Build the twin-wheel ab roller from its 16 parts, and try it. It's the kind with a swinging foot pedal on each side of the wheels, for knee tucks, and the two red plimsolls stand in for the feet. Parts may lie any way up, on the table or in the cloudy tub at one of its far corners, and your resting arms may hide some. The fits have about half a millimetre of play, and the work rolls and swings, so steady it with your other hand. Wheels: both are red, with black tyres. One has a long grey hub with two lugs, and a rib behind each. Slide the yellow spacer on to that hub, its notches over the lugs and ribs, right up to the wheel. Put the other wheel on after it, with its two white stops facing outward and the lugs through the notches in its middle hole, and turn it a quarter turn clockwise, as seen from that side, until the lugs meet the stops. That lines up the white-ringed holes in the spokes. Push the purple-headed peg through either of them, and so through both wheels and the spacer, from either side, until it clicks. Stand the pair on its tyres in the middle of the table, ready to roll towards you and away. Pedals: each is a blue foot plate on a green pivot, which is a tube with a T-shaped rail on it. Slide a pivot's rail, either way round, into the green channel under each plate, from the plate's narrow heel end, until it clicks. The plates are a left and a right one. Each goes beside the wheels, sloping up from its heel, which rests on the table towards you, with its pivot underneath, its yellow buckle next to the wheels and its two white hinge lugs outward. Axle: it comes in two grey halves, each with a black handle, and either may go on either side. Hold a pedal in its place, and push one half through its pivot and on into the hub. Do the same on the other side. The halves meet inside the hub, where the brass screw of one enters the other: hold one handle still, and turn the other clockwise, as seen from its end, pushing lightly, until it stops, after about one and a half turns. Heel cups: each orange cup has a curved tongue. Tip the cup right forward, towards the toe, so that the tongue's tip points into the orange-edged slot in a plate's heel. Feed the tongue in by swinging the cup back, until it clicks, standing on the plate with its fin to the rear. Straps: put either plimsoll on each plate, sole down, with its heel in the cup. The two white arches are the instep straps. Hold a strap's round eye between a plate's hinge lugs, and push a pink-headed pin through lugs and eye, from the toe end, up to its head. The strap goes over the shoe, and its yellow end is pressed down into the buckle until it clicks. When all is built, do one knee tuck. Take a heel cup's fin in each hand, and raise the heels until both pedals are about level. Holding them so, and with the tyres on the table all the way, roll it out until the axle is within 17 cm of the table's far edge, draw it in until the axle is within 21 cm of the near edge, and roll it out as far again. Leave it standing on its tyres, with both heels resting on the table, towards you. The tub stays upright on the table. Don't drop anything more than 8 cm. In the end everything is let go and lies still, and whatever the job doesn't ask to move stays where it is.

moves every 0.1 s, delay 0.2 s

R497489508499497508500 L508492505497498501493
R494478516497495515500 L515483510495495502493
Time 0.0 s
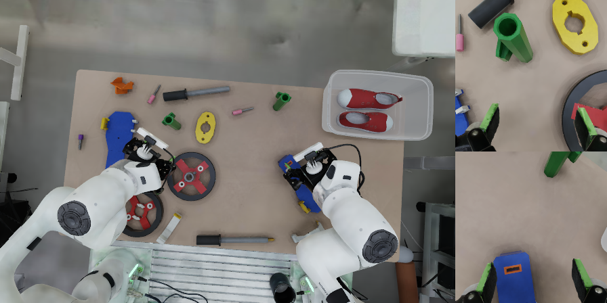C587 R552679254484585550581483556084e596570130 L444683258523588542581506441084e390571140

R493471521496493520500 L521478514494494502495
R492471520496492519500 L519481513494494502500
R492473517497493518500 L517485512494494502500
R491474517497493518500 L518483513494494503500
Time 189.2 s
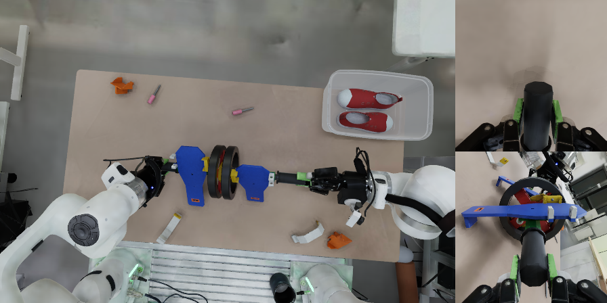C587 R548669236403522506484415550031e602571146 L444695244522589539497460592031e384571141

R500500500
hold
hold
hold
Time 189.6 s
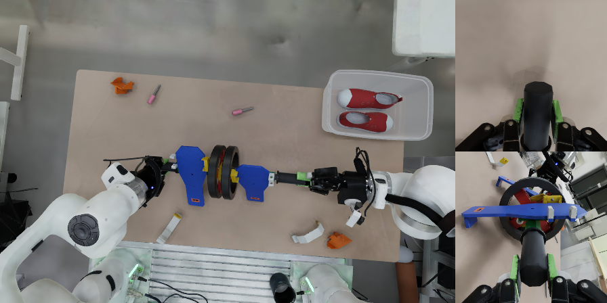C587 R548669236403522506484415550031e602571145 L444695244522589539497460592031e384571141

hold
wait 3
R500500500500500500523
R500500500500500500523
R500500500500500500523
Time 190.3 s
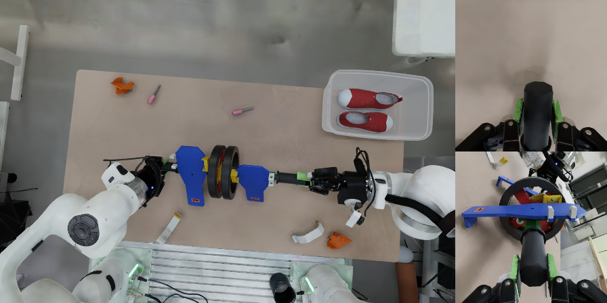C587 R548669236403522507484415550031e602571145 L444695244522589539497460592031e384571141

R501501500500500500515
R502501500500500500507 L499502500
L499502500
L499502500
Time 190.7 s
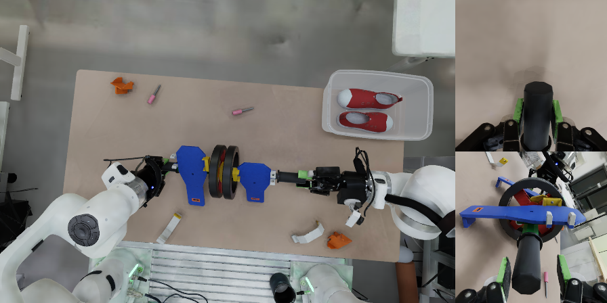C587 R547669236403522507484415550054e602571145 L444694244522589540497460592031e384571141

hold
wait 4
R500502501
R501504501
R501503501520495499500
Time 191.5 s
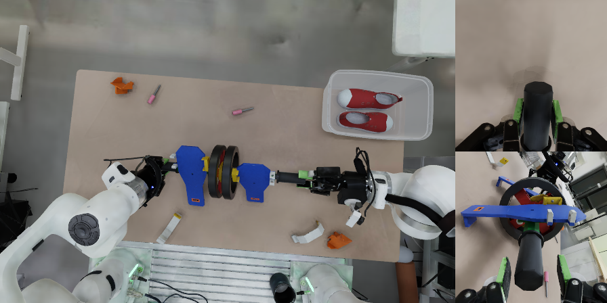C587 R548669236403522506484415550055e602571146 L444695244522589539497460592031e384571141

R500500501540491497500
R500501500545490497500
R500501500545490497500
R500501499544490497500
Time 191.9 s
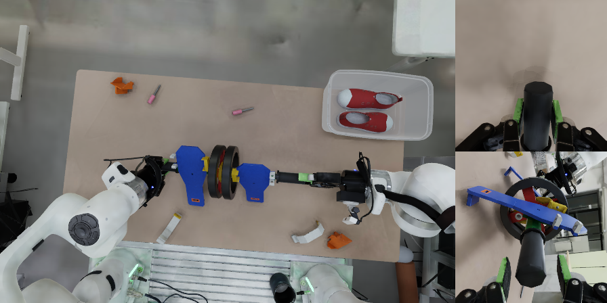C587 R548670237403522506478403502055e601572147 L444695244522589539497460592031e384571141

R500501500544491497500
R500500500545491497500
R500500500545490497500
R500500500544490496500
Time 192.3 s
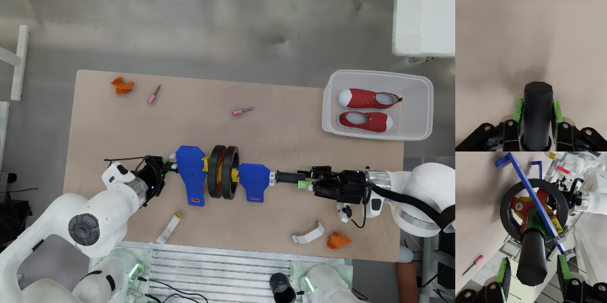C587 R548670237403522506480426436055e601572148 L444695244522589539497460592031e384571141

R500501500544490496500
R499501500545491497500
R499501499545491497500
R499501499545491497500
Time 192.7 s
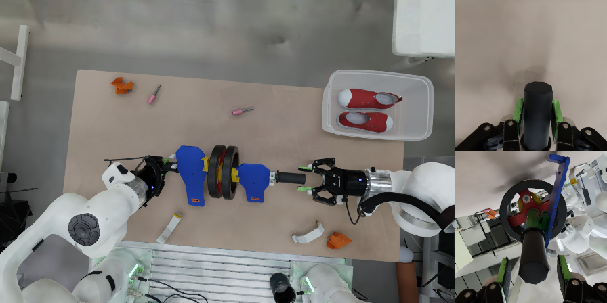C587 R548670237403522505491486401055e601572148 L444695244522589539497460592031e384571141

R499500500545490496500
R499500500544490496500
R499500500544490496500
R500501500545490497500
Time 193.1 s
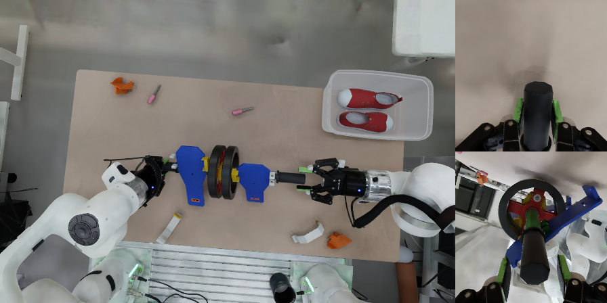C587 R548670237403522505508553416055e601572148 L444695244522589539497460592031e384571141

R500501500545490497500
R500501500544491497500
R499500500544491497500
R499500500545491497500
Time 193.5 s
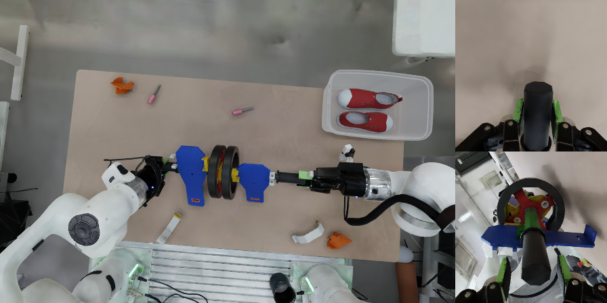C587 R548670237403522505520594472055e601572148 L444695244522589539497460592031e384571141

R499500500545490497500
R499501500545490497500
R500501500545490497500
R500501500545491496500
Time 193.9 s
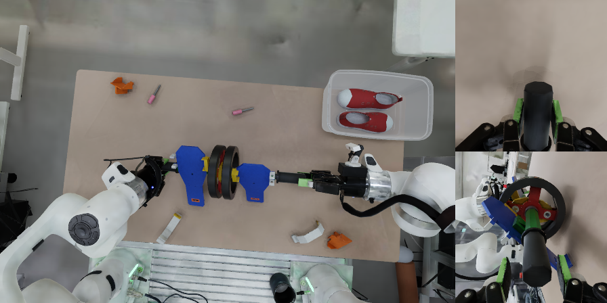C587 R548670236403522505522588543055e601572147 L444695244522589539497460592031e384571141

R500500500544491497500
R499500500544491497500
R499501499545490497500
R499501500545490496500
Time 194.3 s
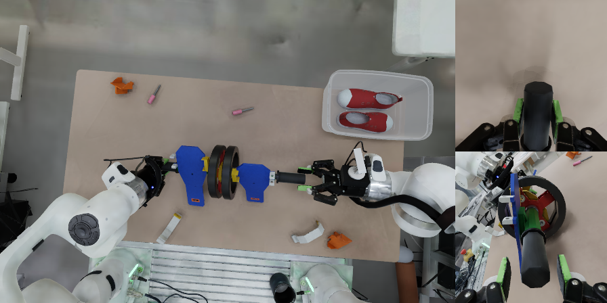C587 R548670236403522506514538591055e601572147 L444695244522589539497460592031e384571141

R499501500544490497500
R500501500529494498500
R500501500514497499500
R500499500506499500460
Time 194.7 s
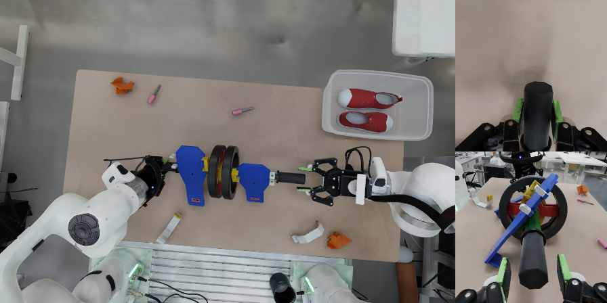C587 R548670236403522505501479598055e601572147 L444695244522589539497460592031e384571141

R499499500501500500460
R499500500500501500460
R499500500500501500460
R499499500500500500468
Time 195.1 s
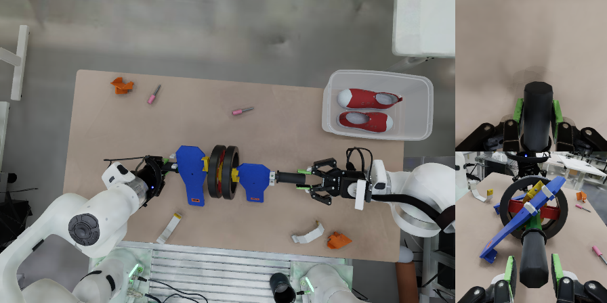C587 R548670236403522505500474597032e601572148 L444695244522589539497460592031e384571141

R499499501500500500469
R499499501500500500469
R500500500500500500469
hold
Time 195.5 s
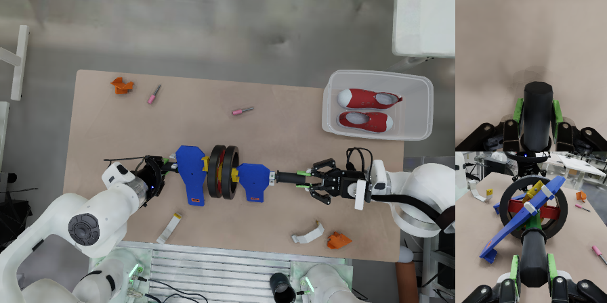C587 R548670236403522506500474597031e601572147 L444695244522589539497460592031e384571141

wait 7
R500500500479505502490
R499500500458510503490
R498500501453511503490
R498500501452511503490
R499500501452511504490
R499500501453511504490
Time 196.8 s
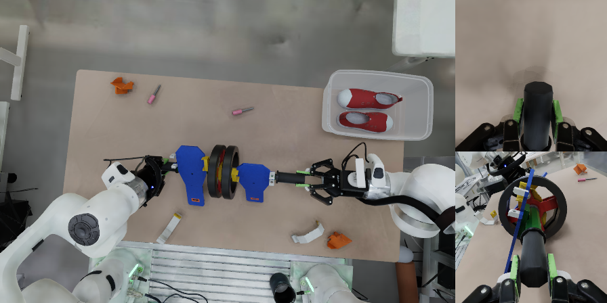C587 R548670236403522506515542589031e601572147 L444695244522589539496460592031e384571141

R499500501453510504490
R499501501453510503490
R497501502452510503490
R497501502452511503490
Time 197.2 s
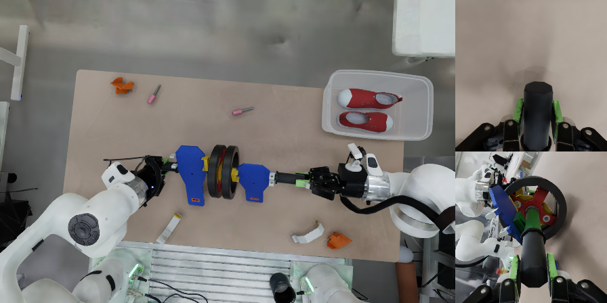C587 R547670236402521506522591534031e601572147 L444695244522589539497460592031e384571141

R498502501453511503490
R498502500453510503490
R498502500452510503490
R498501500452510503490
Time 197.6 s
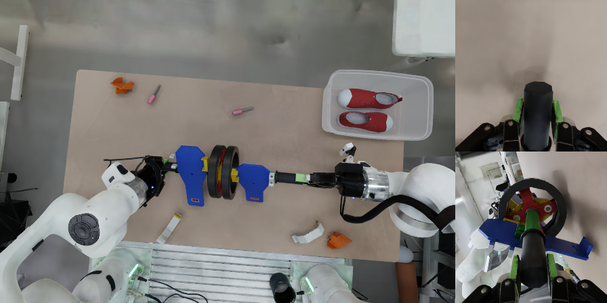C587 R547670237403521506517590460031e600572147 L444695244522589539497460592031e384571141

R498501500453510503490
R498500500453510504490
R497500500458509503490
R498499500464507503490
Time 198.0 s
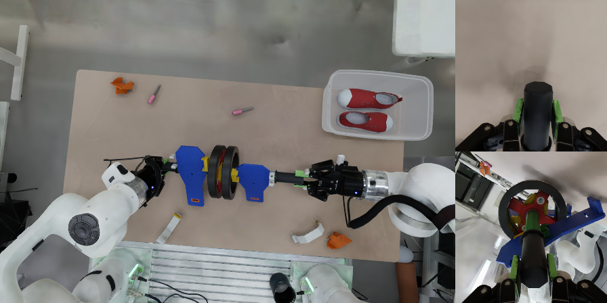C587 R547671237403522506503538408031e600572148 L444695244522589539497460592031e384571141

R498500500470506502490
R498500500475505502490
R498500500475505502490
R498500500475505502490
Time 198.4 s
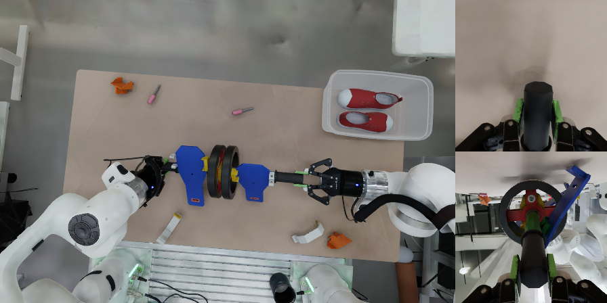C587 R547671237403522506492492401031e600572148 L444695244522589539497460592031e384571141

R498500500475505502490
R498500500475505502490
R498500500475505502490
R498501500475506502490
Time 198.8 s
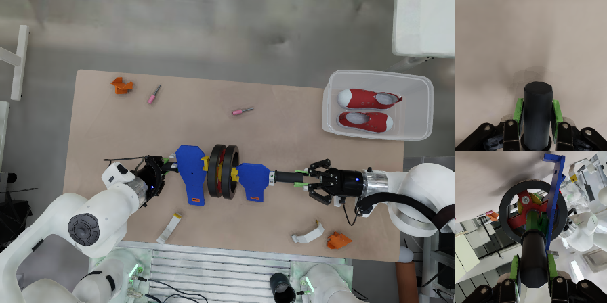C587 R547670237403522506484455412031e600572148 L444695244522589540497460592031e384571141

R500500500500500500490
R500500500500500500490
R500501500493501501490
R500500500497500500490
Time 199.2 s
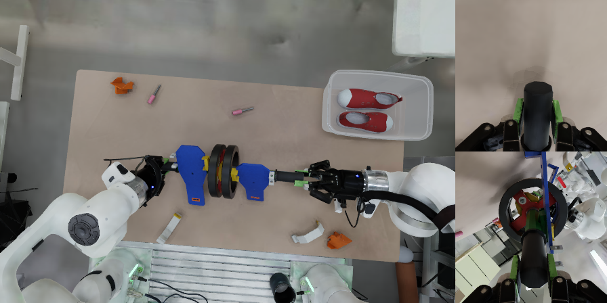C587 R547670237403521507482441421031e600572148 L444695244522589540497460592031e384571141

hold
hold
hold
R500501499500500500514
R500501499500500500513
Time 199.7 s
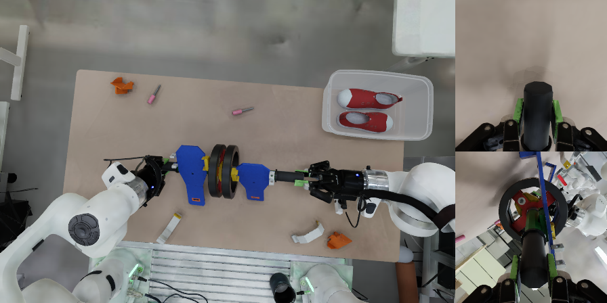C587 R547670237403521506482439423031e600572148 L444695244522589540496460592031e384571141

R500501499500500500513
R500500500500500500507
hold
hold
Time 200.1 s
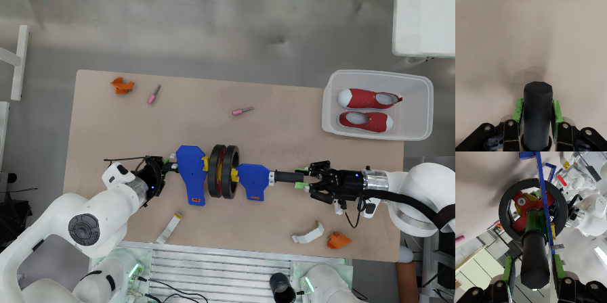C587 R547670237403521506482439423044e600572148 L444695244522589539496460592031e384571141

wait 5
R511498499
R522495498
R529492497
R527492496
R517489497500500500516 L501493503501500505490
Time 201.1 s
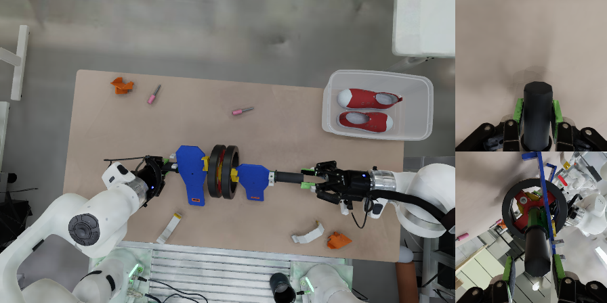C587 R554668237403521507481439423045e602572146 L444695244522589539497460592031e385571141

R510483499500500500516 L503486506501500509490
R507479499500500500513 L505481508501499511490
R509480499 L506481509501499509490
R509481498 L504486508501499507490
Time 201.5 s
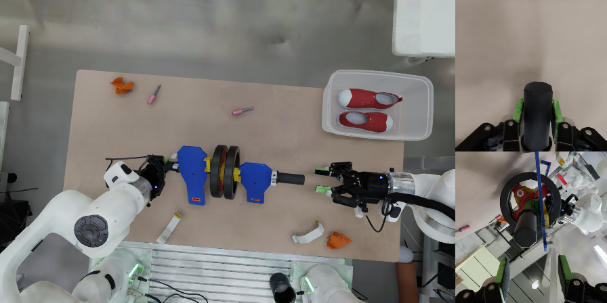C587 R560662236403521507481439423061e606571142 L445690245513591540502460592031e387571138

R508481498 L503489506501499506490
R508481498 L502491505501499504490
R508481499 L501491505501499503490
R505489499 L500494504500499501514
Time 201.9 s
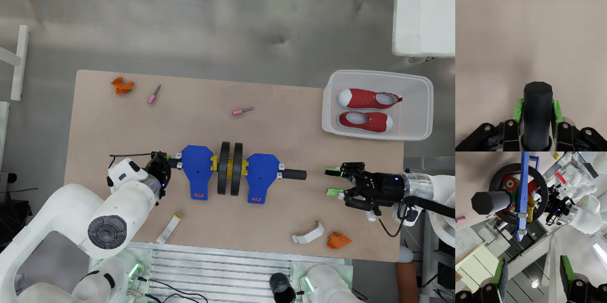C587 R564654236403521507481439423061e610571135 L447686247504591540505459591031e388571137

R501497499 L500497503500499500514
R499503499 L500498502501499500514
L500499502501499500508
L500499502
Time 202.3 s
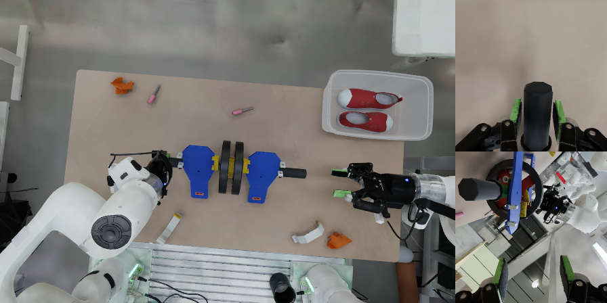C587 R565651236403522507481439423061e611571132 L447685248503592540506460591045e389571137

L500499502
L501499502
hold
hold
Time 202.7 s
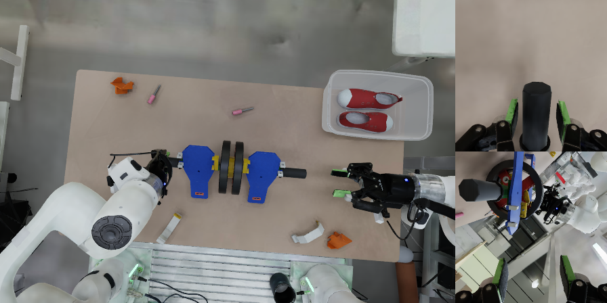C587 R565651236403521507481439423061e611571133 L447684248503591541505459591045e389571137

hold
hold
L500492497
L499485493
L498474489500500500516
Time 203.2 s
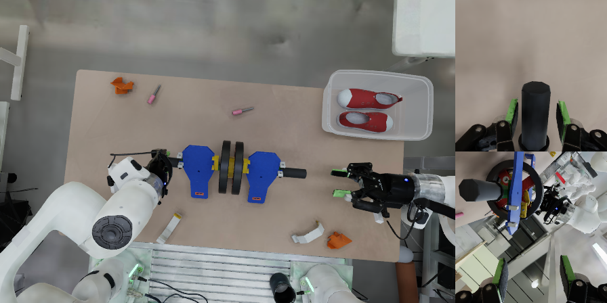C587 R565651236403521507481439423061e611571133 L447684248503591541505459591045e388571135

L498472489499501500516
L498482492499501500513
L499487495
L500488495
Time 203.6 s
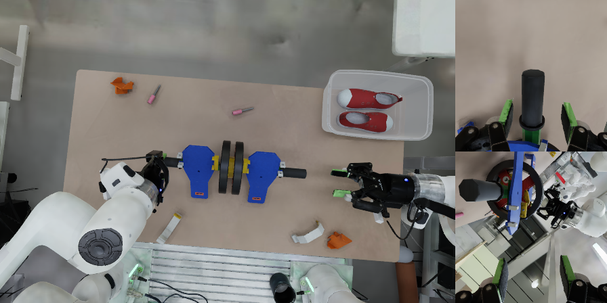C587 R565651236403521507481439423061e611571133 L447674245503591541505459591061e383572129

L499484494
L498487495
L499492496
L500493497
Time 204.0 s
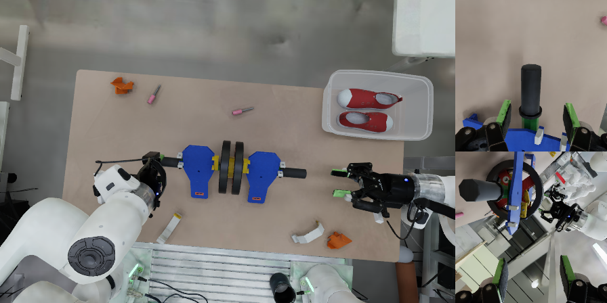C587 R565651236403521507481439423061e611571133 L447668244503591541505459591060e381573125

L500492496
L499492496
L499493496
L499495497
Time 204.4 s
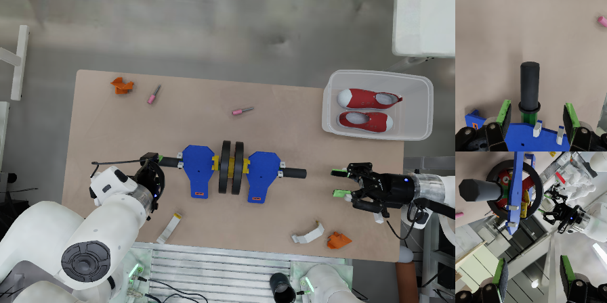C587 R565651236403521507481439423061e611571133 L447666243503591541505459591060e380573124

L500497498
hold
hold
hold
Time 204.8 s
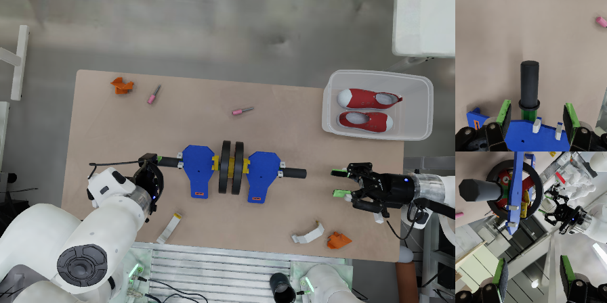C587 R565651236403521507481439423061e611571133 L447664242503591541505459591060e379574123

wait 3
L499500500e500500500
L499499503499501501500e502499502
L498497508499503502500e505498506
L498496514498504503500e509496511
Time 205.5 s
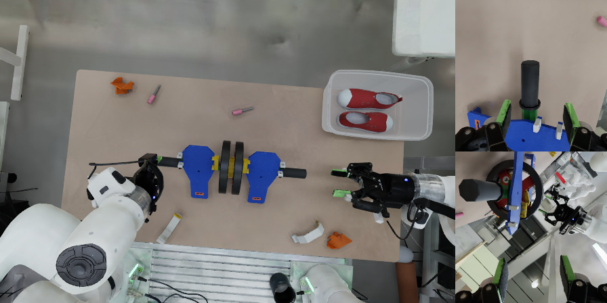C587 R565651236403521507481439423061e611571133 L446664242503591540506459591060e380574124

L498496519497505504500e512495516
L497496522497506505500e514495520
L496494525496508506500e515496522
L494495527495509506500e515496524
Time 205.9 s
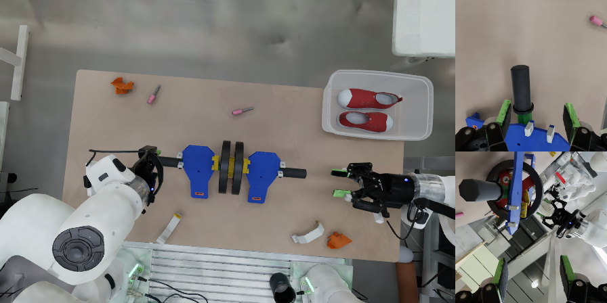C587 R565651236403521507481439423061e611571133 L445662249501593537516463592060e383572129

L494495531495510506500e517497528
L493496533495511506500e517498530
L492497534493511506500e517500533
L490497535492512505500e516501535
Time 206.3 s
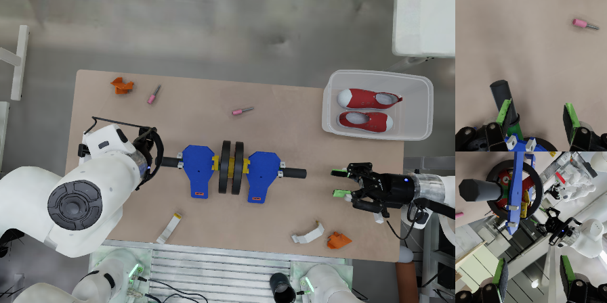C587 R565651236403521507481439423061e611571133 L442660261497595531533472590060e389571140

L488499537492514505500e516503537
L486501537493515504500e514506537
L485503537492515504500e513508539
L484504536491515503500e512510541
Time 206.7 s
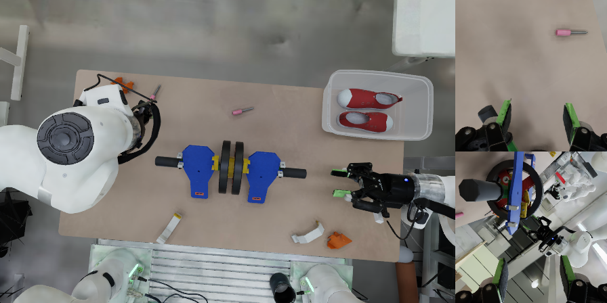C587 R565651236403521507481439423061e611571133 L436660276495598521553485583060e395573155

L483506536491515503500e511513542
L481507535492516501500e508515541
L480509533492516500500e505517540
L480510531492516500500e504519539
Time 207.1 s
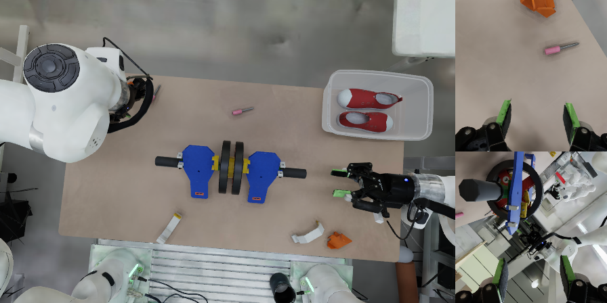C587 R565651236403521507481439423061e611571133 L428662290495599509572497569060e399577171

L481512529492516500500e503521539
L481513527492516498500e501523537
L478513525492515497500e499523534
L478513522493515497500e498523531
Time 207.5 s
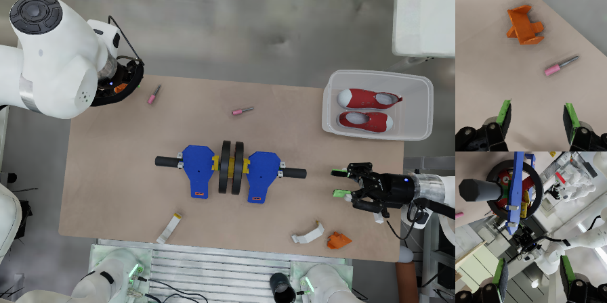C587 R565651236403521507481439423061e611571133 L419667301497600498587503549060e399585186

L481514519494514498500e497523528
L482514517495513497500e496522525
L482513515495512496500e495521522
L484512512496511497500e495520519
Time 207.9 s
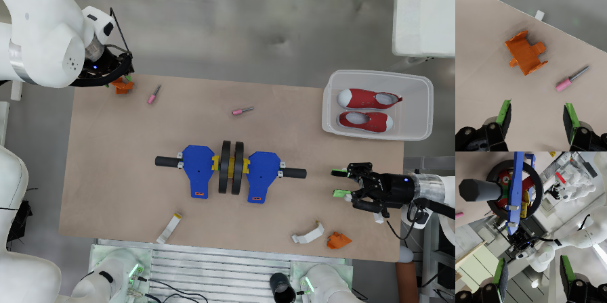C587 R565651236403521507481439423061e611571133 L410673309500599489596503528060e398594197

L486511510497509497500e495518516
L489510508497507497500e496515513
L490508506498506498500e496513511
L493506505499505499500e497510508
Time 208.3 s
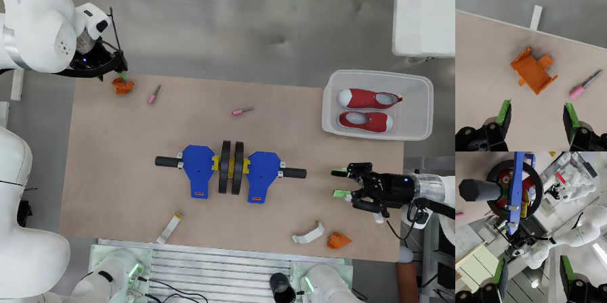C587 R565651236403521507481439423061e611571133 L403678312503599484599499514060e396601204

L497503503e498506504
L497502502e498504503
L498502501
L499502501
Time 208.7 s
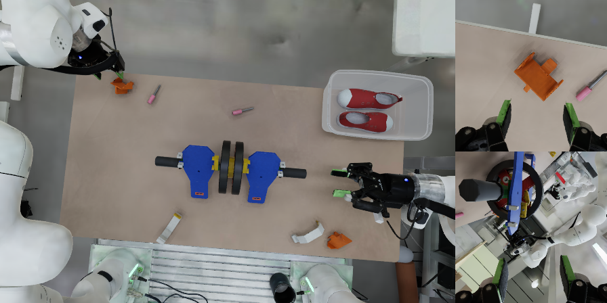C587 R565651236403521507481439423061e611571133 L402679313503598483600498510060e396603206

L499502501
L499502501
hold
hold
hold
